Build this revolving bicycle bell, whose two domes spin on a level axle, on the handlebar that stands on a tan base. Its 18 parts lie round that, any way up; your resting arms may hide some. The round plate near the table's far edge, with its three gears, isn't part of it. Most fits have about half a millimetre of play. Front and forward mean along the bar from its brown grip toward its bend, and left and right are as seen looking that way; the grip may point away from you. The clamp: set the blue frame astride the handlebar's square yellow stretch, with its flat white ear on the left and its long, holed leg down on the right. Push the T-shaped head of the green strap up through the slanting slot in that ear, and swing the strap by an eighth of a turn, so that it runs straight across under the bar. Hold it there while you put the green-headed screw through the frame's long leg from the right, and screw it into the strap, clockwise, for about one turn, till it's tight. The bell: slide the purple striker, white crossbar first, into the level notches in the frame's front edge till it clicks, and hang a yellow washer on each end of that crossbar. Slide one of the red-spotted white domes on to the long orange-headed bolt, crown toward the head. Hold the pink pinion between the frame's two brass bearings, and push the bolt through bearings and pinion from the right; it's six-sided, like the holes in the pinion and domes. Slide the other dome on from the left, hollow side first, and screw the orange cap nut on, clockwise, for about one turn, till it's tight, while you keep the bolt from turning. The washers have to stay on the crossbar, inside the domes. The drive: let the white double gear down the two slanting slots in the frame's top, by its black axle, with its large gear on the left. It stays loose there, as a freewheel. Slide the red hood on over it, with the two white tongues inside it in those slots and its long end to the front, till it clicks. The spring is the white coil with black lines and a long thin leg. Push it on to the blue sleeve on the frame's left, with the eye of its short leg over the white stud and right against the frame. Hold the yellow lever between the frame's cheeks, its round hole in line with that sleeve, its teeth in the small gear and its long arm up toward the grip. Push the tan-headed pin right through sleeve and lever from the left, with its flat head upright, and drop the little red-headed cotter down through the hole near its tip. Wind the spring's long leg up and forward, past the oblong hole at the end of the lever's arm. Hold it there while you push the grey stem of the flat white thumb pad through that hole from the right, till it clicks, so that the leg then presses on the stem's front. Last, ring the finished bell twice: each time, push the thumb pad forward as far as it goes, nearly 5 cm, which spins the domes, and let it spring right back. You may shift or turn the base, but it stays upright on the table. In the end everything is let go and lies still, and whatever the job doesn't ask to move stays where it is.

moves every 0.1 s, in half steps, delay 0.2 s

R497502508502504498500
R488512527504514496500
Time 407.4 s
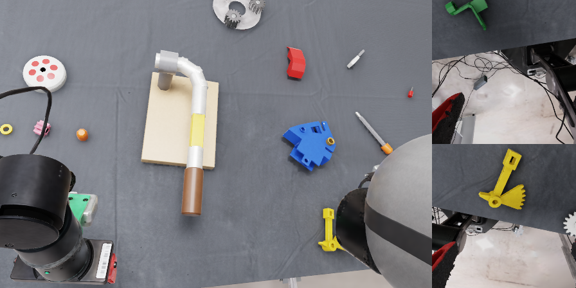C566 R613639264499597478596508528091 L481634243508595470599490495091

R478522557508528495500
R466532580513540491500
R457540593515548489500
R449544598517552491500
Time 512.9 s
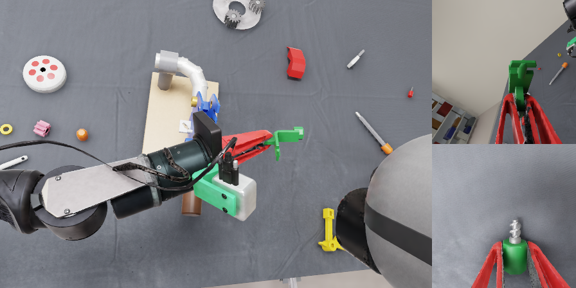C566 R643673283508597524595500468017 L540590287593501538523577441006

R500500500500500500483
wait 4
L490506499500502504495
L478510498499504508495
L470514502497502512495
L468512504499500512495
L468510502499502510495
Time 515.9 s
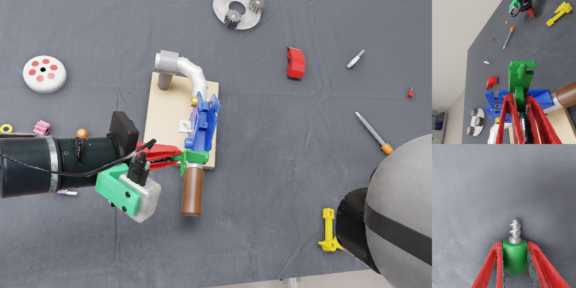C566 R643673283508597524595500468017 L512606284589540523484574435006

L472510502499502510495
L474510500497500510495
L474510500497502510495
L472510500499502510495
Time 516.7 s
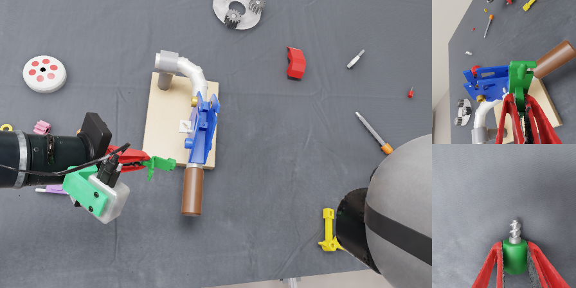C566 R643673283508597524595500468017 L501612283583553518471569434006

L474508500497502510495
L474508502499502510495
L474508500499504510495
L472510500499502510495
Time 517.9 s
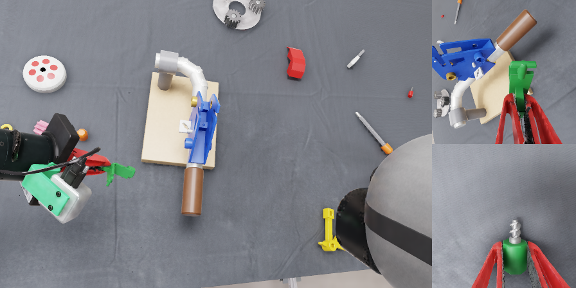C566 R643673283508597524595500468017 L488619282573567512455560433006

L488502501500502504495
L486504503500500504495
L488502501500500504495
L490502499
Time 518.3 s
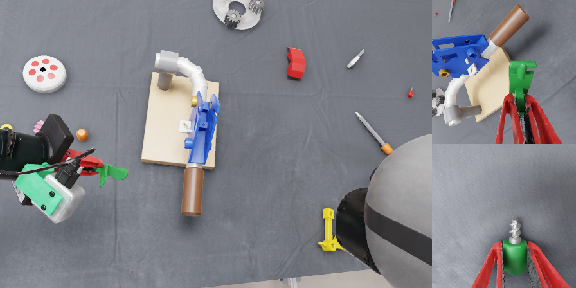C566 R643673283508597524595500468017 L486620282571569510453558433006

L490502501500502504495
L490502501
L494500502502500504495
L494500502
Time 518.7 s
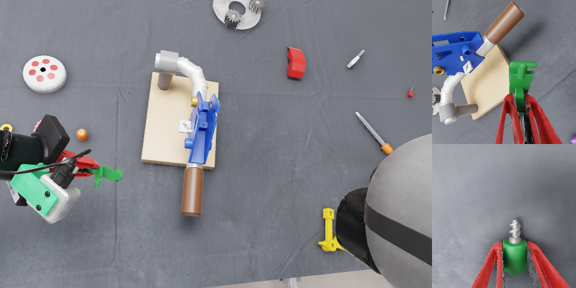C566 R643673283508597524595500468017 L484621282570571509452556433006

L494500502
L492500501500502502495
L494500500
L494500502502502504495
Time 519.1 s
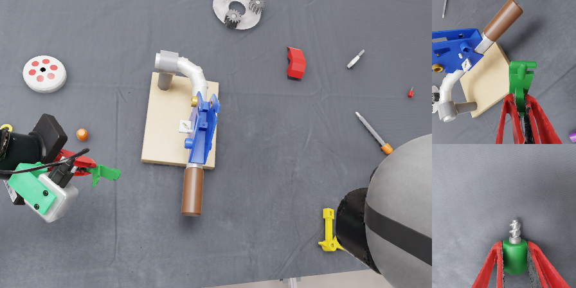C566 R643673283508597524595500468017 L483622282569572509451556433006

L496500500
L496500500
L494500502
L492502501500500504495
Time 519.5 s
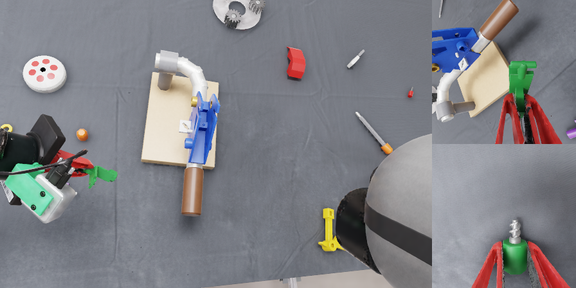C566 R643673283508597524595500468017 L482622282568572509450555433006

L492502501
L494500502
L496500502
L496500502
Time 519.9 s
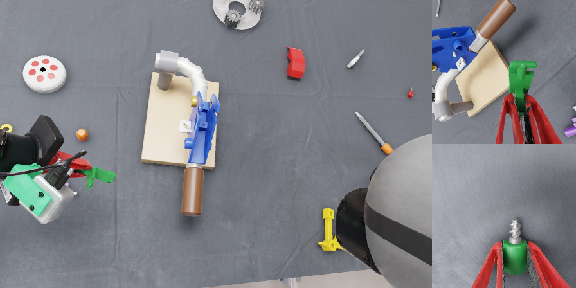C566 R643673283508597524595500468017 L482622281568573508449555433006

L496498502
L496498502
hold
hold
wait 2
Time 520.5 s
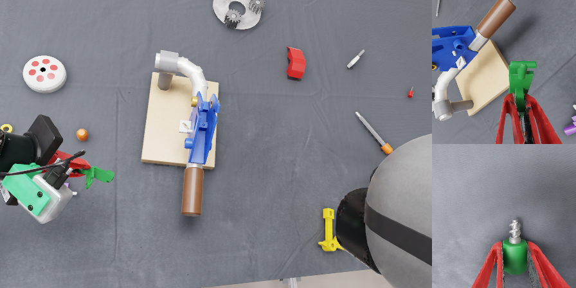C566 R643673283508597524595500468017 L481622282567574509449555434006

R500488500
R502476500
R502468500
R506464502
R506466502
R506466502
R506464502
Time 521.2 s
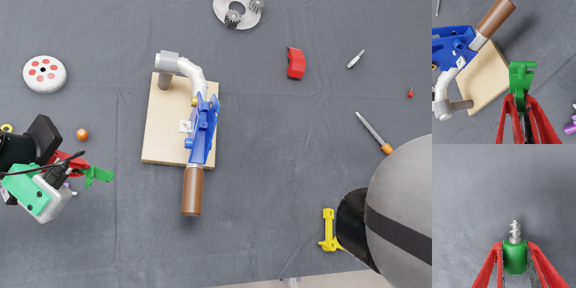C566 R643668283508597523595500468017 L481622282567574509449555434006

R506464502
R506464502
R504464502
R504474502
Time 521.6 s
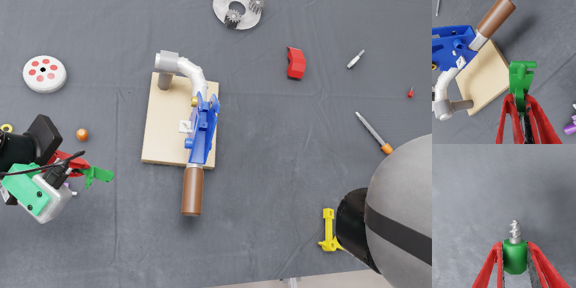C566 R643662283508597523595500468017 L481622282567574509449555434006

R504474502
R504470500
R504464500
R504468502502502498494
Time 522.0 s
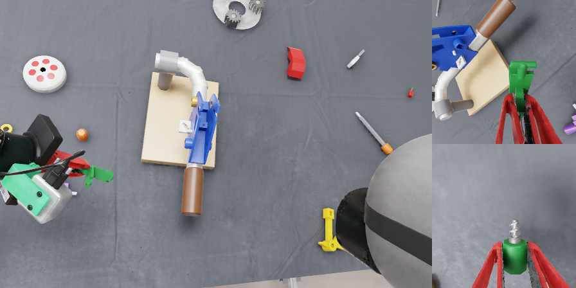C566 R643657283508597523595500468006 L481622282567574509449555434006

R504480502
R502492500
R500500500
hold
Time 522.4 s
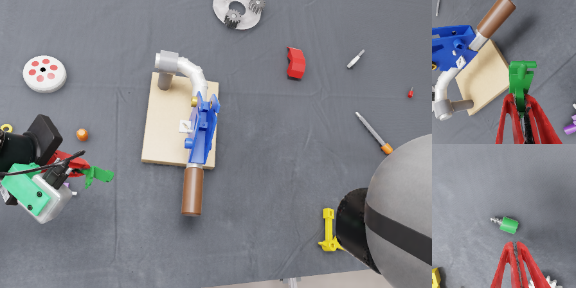C566 R643654283508597524595500468000 L481622282567574509449555434006

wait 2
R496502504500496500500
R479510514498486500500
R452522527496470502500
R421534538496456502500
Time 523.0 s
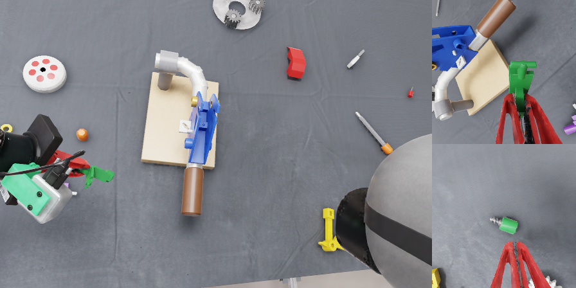C566 R642654284508597524596499471000 L481622282567574509449555434006

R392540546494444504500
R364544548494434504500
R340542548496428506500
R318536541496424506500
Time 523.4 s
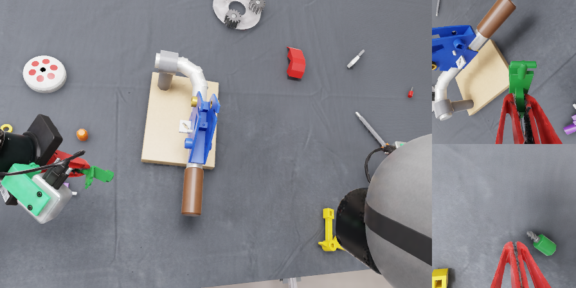C566 R627662292501598522600497507000 L481622282567574509449555434006

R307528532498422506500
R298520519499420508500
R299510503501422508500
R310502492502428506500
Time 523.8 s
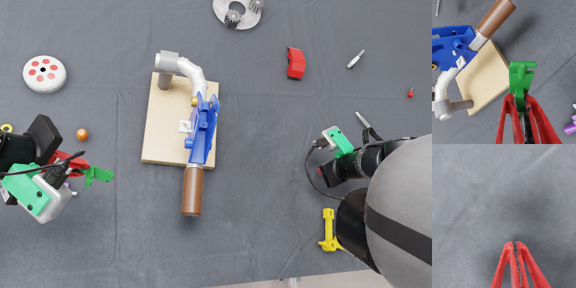C566 R595669299489598517582499557000 L481622282567574509449555434006

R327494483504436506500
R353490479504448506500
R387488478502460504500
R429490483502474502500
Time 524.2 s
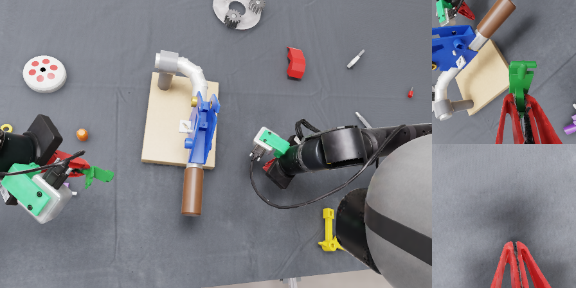C566 R564669298480597512550499586000 L481622282567574509449555434006

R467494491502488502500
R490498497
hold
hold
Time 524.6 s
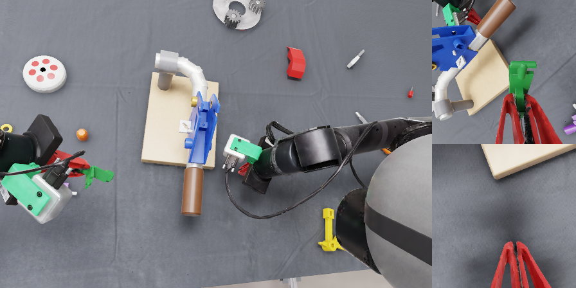C566 R555668295477597511540499591000 L481622282567574509449555434006

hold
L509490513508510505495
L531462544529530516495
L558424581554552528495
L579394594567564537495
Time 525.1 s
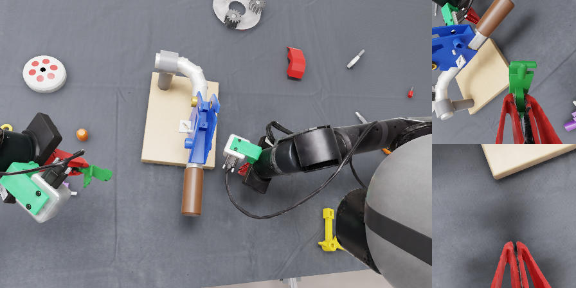C566 R555668295478597511540499592000 L481620285563577509441556441006

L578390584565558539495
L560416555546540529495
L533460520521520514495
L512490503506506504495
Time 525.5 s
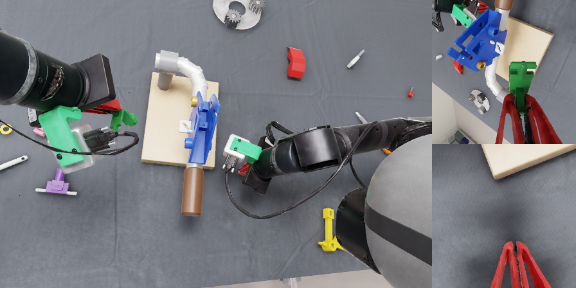C566 R555668295478597511540499592000 L494601301549584523415552490006

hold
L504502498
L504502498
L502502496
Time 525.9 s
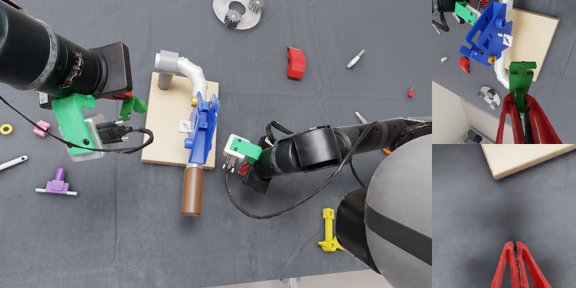C566 R555668295478597511540499592000 L495600302548584524414551494006

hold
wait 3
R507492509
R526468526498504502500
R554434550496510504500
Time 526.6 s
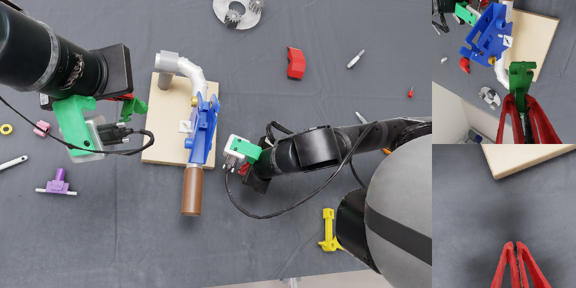C566 R555667296477597510540499592000 L495600301548584524414551494006

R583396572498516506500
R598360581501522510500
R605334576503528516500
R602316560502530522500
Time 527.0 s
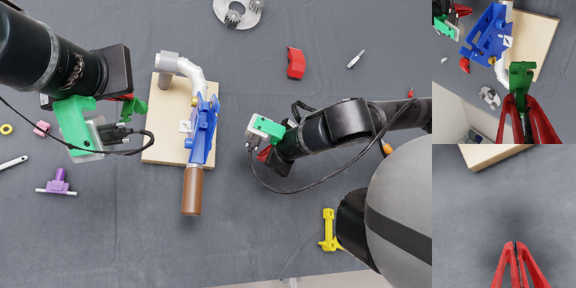C566 R566651304473596506546507589000 L495600301548584524414551494006

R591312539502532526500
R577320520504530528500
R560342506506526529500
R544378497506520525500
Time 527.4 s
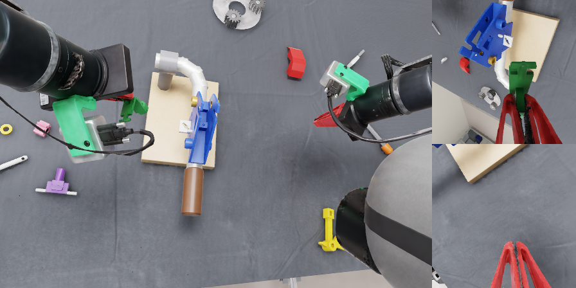C566 R581617310458590510559519579000 L495600301548584524414551494006

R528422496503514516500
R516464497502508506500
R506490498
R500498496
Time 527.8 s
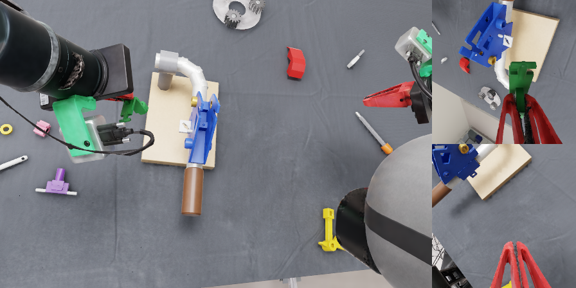C566 R587600309449585516563524573000 L495600301548584524414551494006

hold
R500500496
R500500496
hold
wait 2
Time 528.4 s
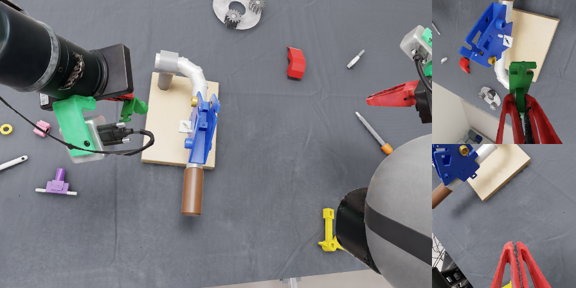C566 R587600309449585516564524573000 L495600301548584524414551494006

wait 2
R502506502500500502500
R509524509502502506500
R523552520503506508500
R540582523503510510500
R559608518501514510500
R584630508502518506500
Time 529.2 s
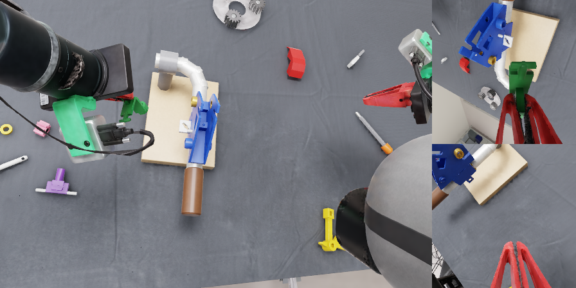C566 R589607312444580521563525573000 L495600301548584524414551494006

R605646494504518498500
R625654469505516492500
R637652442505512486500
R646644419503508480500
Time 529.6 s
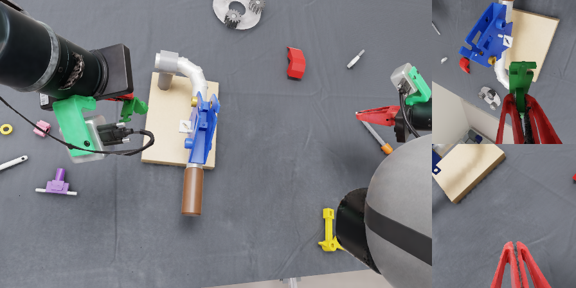C566 R605630313444577531568521570000 L495600301548584524414551494006

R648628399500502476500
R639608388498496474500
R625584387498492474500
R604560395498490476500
